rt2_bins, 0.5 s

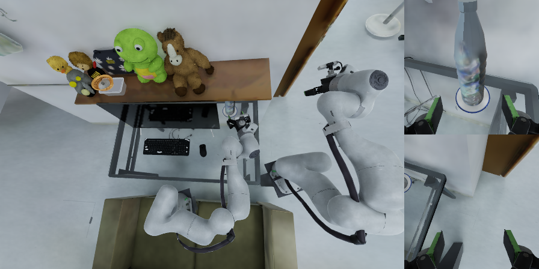R 347 -592 451, 47 0 -88, 0 -100 0, 88. L 443 -195 242, 93 -2 -37, -3 -100 0, 88. Camera 7 4 1332, 32 5 -94, -29 -95 -15

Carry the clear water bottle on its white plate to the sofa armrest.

0 128 128 128 128 128 128 0 129 128 129 129 128 128 0
